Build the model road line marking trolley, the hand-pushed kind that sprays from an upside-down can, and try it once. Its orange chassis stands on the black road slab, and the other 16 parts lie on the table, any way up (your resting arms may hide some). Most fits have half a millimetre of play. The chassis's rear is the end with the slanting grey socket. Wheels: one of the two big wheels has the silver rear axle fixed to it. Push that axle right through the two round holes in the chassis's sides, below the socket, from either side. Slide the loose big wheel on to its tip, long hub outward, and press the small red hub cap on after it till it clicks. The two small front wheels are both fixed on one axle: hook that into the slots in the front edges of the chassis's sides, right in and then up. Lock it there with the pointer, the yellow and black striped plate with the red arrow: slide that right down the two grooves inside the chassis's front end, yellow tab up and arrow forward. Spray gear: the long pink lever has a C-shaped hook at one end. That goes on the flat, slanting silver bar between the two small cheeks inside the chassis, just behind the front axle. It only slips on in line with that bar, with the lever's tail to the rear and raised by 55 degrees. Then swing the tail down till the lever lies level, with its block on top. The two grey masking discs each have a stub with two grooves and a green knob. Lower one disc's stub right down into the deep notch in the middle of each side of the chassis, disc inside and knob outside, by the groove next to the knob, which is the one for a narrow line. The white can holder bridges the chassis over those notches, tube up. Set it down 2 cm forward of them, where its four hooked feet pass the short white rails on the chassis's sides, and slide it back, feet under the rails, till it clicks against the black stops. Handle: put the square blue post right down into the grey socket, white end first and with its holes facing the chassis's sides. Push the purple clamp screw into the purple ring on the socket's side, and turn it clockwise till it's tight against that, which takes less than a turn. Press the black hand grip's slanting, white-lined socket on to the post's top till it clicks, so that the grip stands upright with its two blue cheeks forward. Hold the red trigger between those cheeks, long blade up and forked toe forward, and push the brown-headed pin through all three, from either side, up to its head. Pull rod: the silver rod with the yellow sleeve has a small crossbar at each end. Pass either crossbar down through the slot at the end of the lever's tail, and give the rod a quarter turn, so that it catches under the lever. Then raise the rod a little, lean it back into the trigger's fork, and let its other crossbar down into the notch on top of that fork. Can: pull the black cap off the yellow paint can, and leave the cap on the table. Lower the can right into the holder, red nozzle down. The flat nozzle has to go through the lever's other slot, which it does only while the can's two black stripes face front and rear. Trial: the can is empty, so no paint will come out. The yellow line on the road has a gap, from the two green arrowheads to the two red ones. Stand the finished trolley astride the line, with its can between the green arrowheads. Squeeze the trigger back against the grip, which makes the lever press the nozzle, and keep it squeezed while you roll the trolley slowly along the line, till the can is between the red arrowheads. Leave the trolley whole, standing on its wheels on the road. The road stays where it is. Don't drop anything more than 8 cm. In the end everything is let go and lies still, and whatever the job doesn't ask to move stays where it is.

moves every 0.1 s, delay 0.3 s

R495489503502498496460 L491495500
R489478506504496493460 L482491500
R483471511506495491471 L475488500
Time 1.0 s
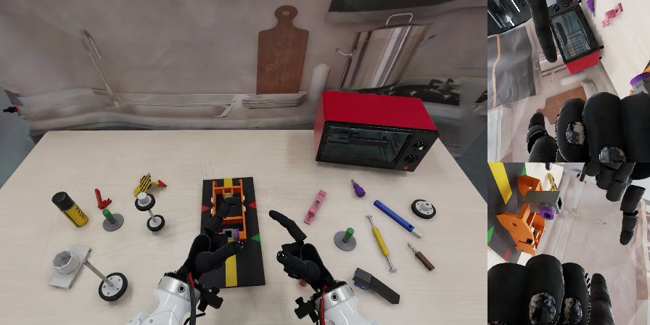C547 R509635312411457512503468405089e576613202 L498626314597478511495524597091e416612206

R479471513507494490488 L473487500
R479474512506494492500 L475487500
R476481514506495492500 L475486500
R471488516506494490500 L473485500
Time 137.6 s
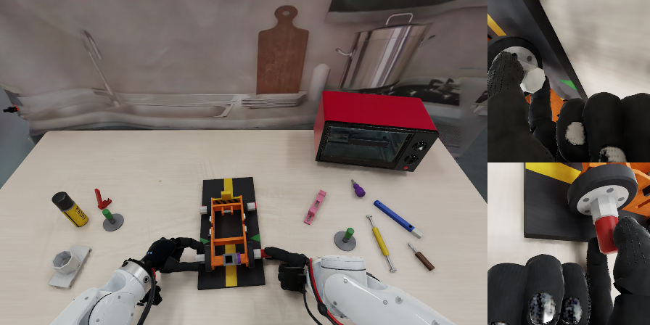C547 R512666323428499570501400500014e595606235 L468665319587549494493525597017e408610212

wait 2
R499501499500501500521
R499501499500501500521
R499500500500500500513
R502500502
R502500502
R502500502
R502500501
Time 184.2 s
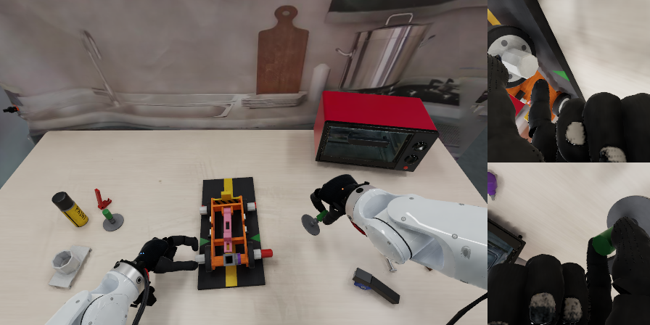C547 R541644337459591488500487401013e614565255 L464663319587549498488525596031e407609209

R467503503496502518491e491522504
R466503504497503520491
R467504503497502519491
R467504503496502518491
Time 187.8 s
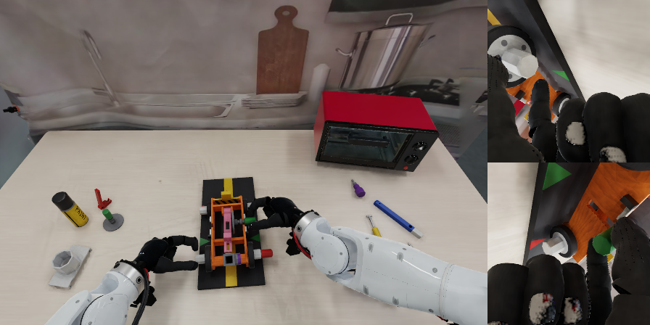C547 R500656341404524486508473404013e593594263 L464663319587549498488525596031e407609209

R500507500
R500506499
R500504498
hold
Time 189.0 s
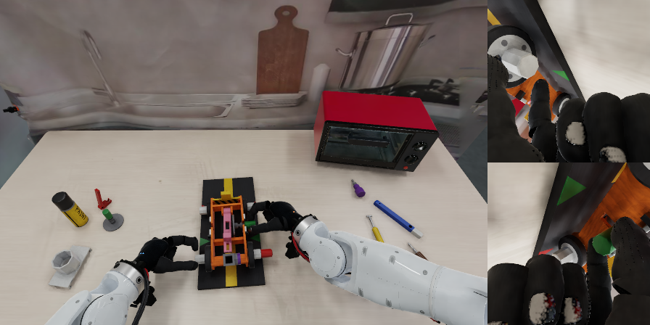C547 R500662341404524486508473404013e590596264 L464663319587549498488525596031e407609209

R500507500
R500508500
R500505500
R500502500
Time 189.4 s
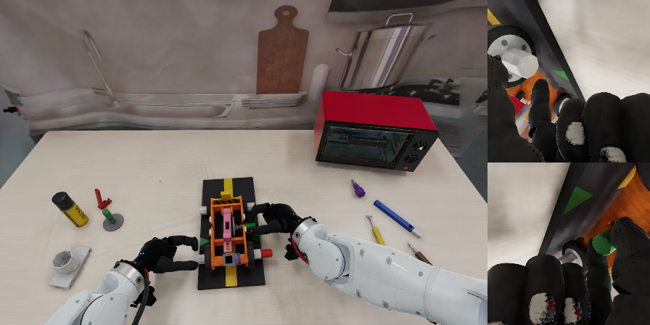C547 R500664341404524486508473404013e589597264 L464663319587549498488525596031e407609209

R500500500
hold
R500500500500500500521
R500500500500500500521
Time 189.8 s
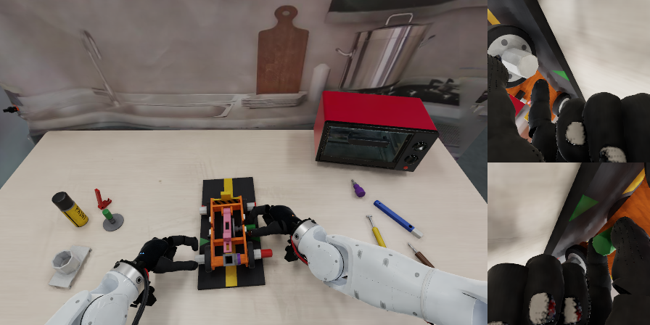C547 R500665341404524486508473404013e588598264 L464663319587549498488525596031e407609209

R500500500500500500512
hold
hold
hold
hold
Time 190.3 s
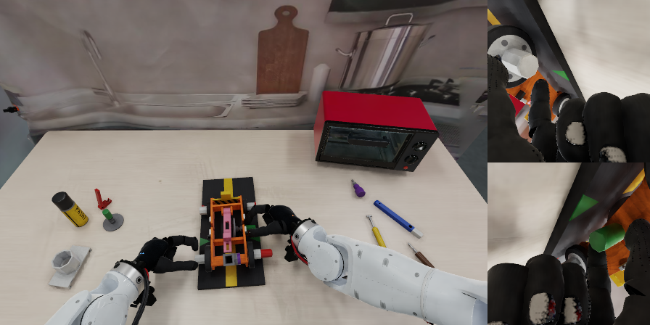C547 R500665341404524486508473404027e588598264 L464663319587549498488525596032e407609210

R505499500 L489495503500501504500
R509498501 L478491506501501508500
R512497502 L470491513502501513500
R511496502 L469494516501502517500
R507496503 L480494513501501512500
R503498503 L481493514502501512500
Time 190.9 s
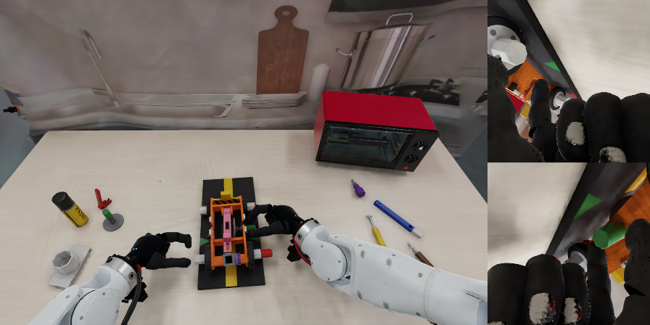C547 R502665341404524486508473404027e589597263 L458661320583556497488523596032e404607210

R501498502 L475495515501502516500
R501498502 L482494513501502511500
R501498502 L483494512501502511500
R501498502 L475496515501502516500
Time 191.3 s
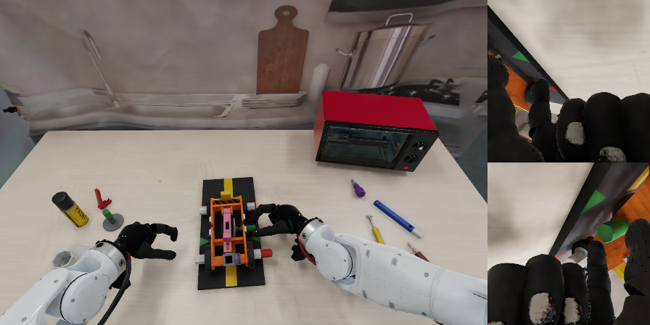C547 R504665341404525485508473404027e591596263 L446659327567574496485519597032e398603215

R501499502 L481494513501501511500
L482495512501502511500
L475496515501502516500
L481495513501501512500
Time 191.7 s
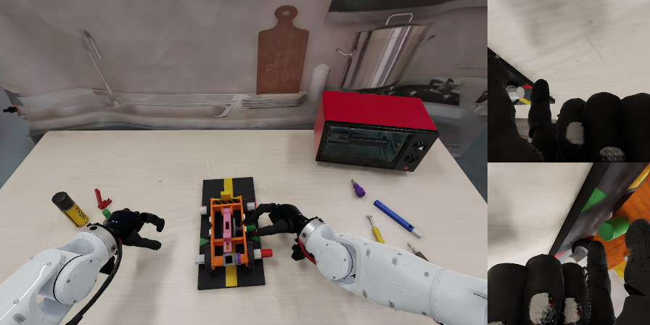C547 R505664341404524485508473404027e591596263 L439658331554584495484516597032e393601220

L482496512501501512500
L475497515501502516500
L481496512501501511500
L481497512500502511500
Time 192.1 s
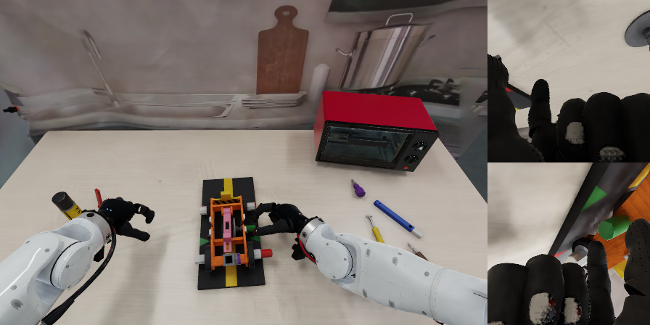C547 R505664342404524486508473404027e591596263 L431656336538592495484512598032e390598224

L474498514500502516500
L480496513501501511500
L482498512501502511500
L474498514500502516500
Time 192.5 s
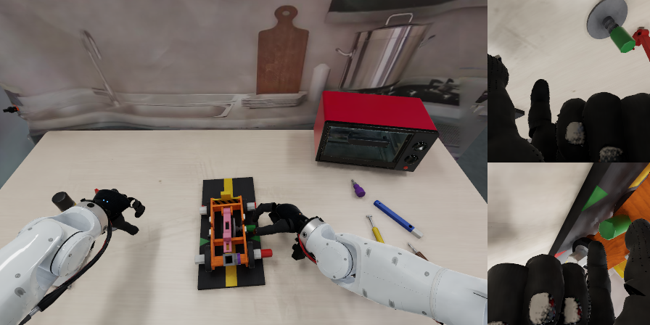C547 R505664342404524486508473404027e591596263 L421655341519598495485508599032e388596229

L481497511500501512500
L485498510501501510500
L483500510500502511500
L482500510500501510500
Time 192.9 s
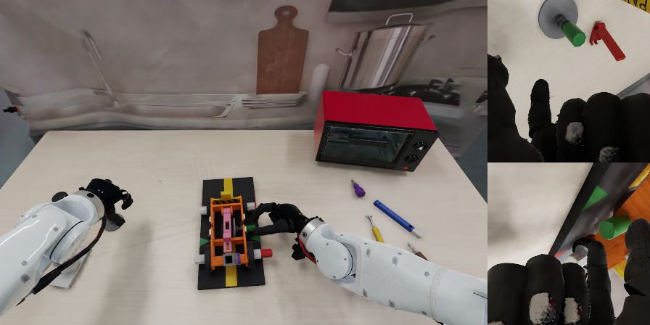C547 R505664342404524486508473404027e591596263 L412653346500600495486504599032e387594234

L486499508501501508500
L490503505500501506500
L491505504500501505500
L493505504500500504500
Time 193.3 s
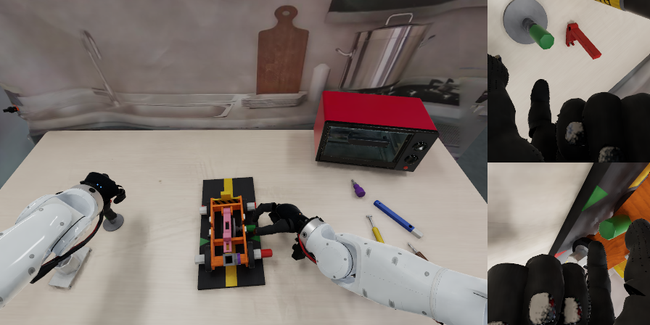C547 R505664342404524486508473404027e591596263 L406653350485599497488502599032e387593238

L496504503500500503500
L496504503500501502500
L495504503500501503500
L495504503500500503500
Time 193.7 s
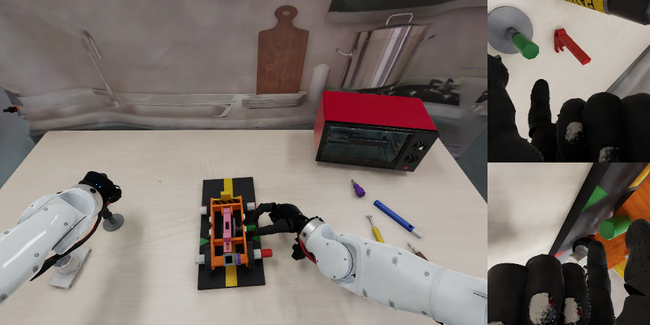C547 R505664342404524486508473404027e591596263 L402654351478598497488501599032e387593239

L498503502
L500502501
hold
L502501501
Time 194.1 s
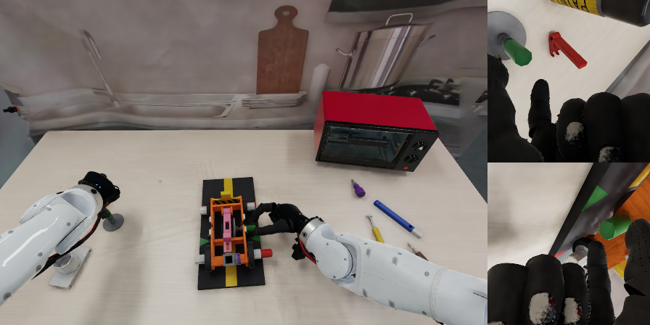C547 R505664342404524486508473404027e591596263 L400655352475597497489500599032e387593240

hold
hold
hold
hold
L498507500
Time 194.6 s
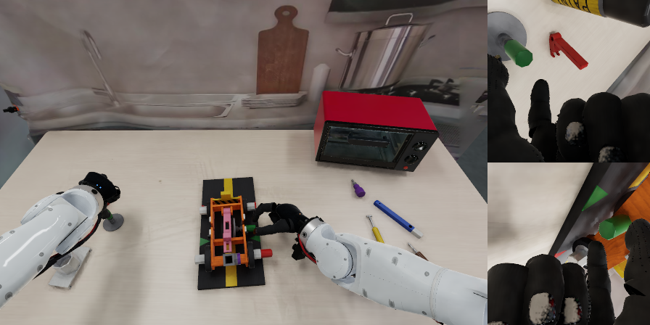C547 R505664342404524486508473404027e591596263 L400656352475597497489500599032e388593240

L496512500
L496513498500500501500
L498507499
L499507498
L498508498
L498509498
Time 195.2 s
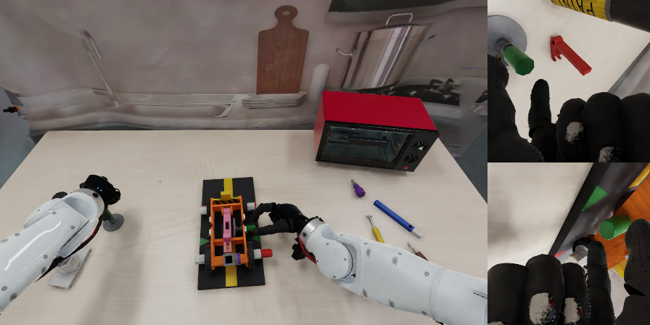C547 R505664342404524486508473404027e591596263 L399659353474596498489499599032e388594240

L498509498
L498509498
L498508499
L499505499
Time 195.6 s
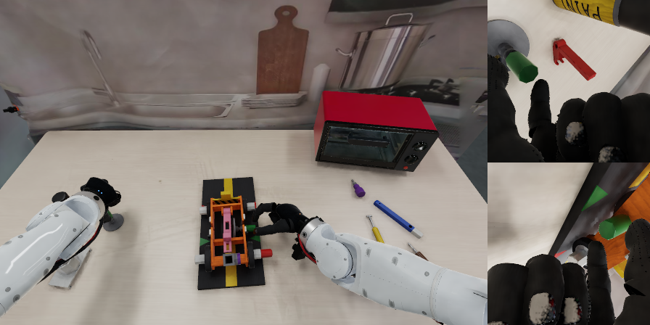C547 R505664342404524486508473404027e591596263 L398661353474596498489499599032e389595240

L500502499500500500467
L500500500500500500467
L500501499500500500491
L500501499500500500491
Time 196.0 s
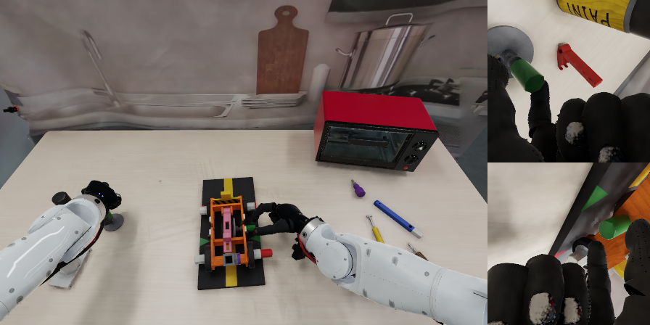C547 R505664342404524486508473404027e591596263 L398664352474596497489500599022e389595241

L500501499500500500491
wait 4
L501488500499500498491
L502477500499500496491
L506468501501499490491
L512467498500498484491
L517469497500498483491
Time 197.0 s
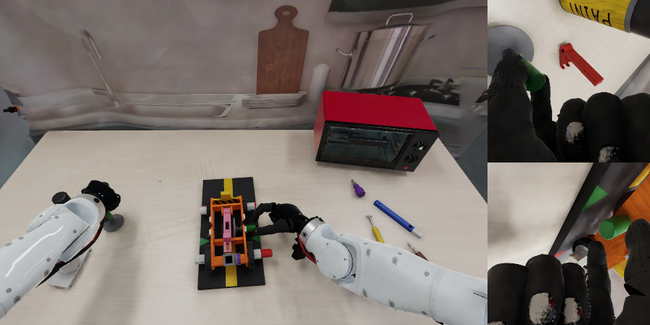C547 R505664342404524486508473404027e591596263 L398662352476597496489501599013e389594240

L520471498501498483491
L526480495500498482491
L528486494500498483491
L532491494500498483491
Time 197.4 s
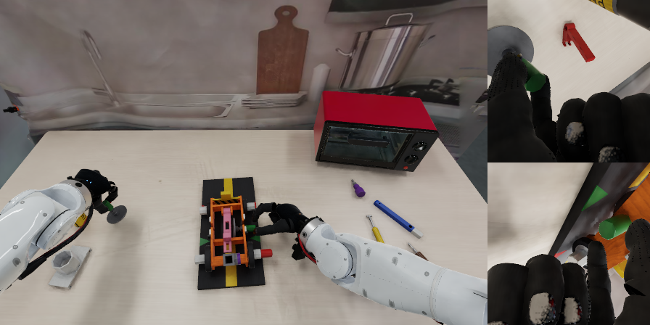C547 R505664342404524486508473404027e591596263 L406649351503600496486504599013e386592237

L534493494500498482491
L533494494500498482491
L533495494500498482491
L533497494500498482491
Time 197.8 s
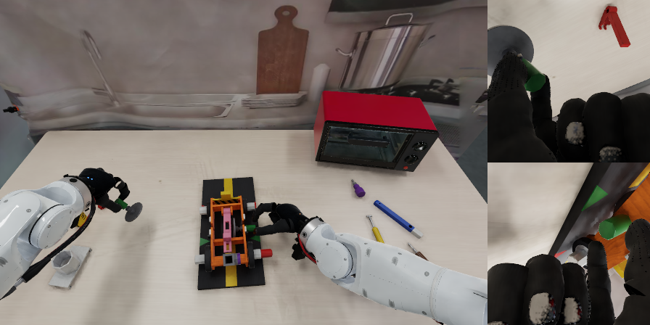C547 R505664342404524486508473404027e591596263 L419645348528596496485509598013e387594234

L533498494499498482491
L533499494499498482491
L534499495500498482491
L534500494500497481491
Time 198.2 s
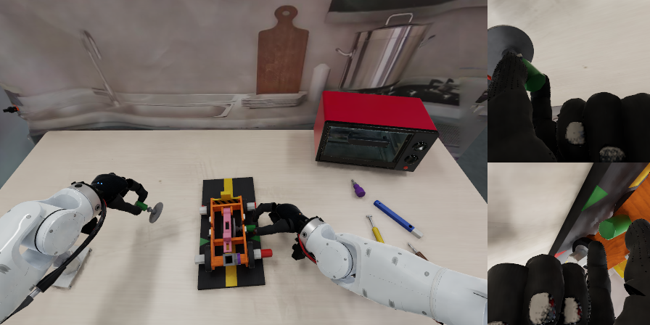C547 R505664342404524486508473404027e591596263 L431644345550587496485513598013e390598231

L533500493500497481491
L532501493499498482491
L532502494499498482491
L533503494499498482491
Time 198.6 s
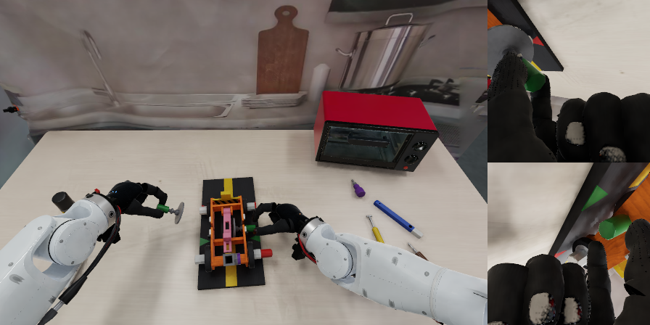C547 R505664342404524486508473404027e591596263 L446643343572570498486518597013e397604228

L534505492499498482491
L520504495499499490491
L515508496499499491491
L516509498500499489491
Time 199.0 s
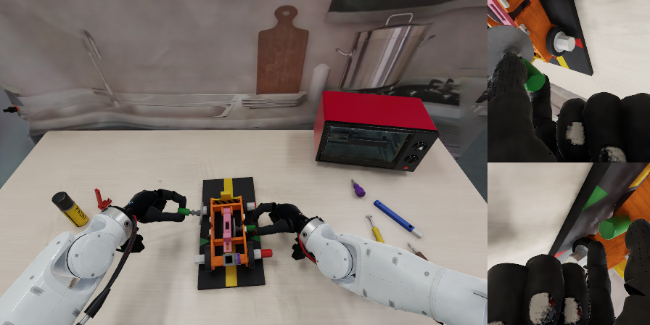C547 R505664342404524486508473404027e591596263 L460644341588548500488522597013e404609225

L518512496499499489491
L511508497499499494491
L505509498500500496491
L502510500500500497491
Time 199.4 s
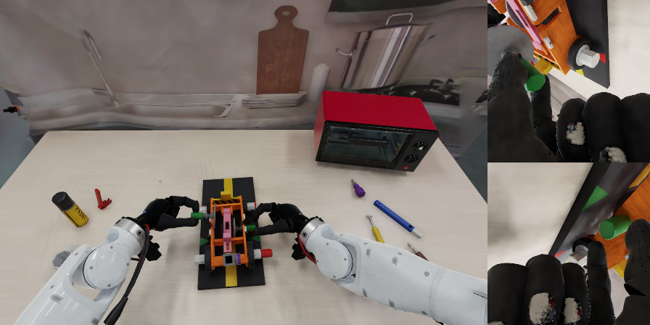C547 R505664342404524486508473404027e591596263 L468647339594533501490524597013e410612224

L501510500
L502506501500500498491
L502506501501500497491
L501506501
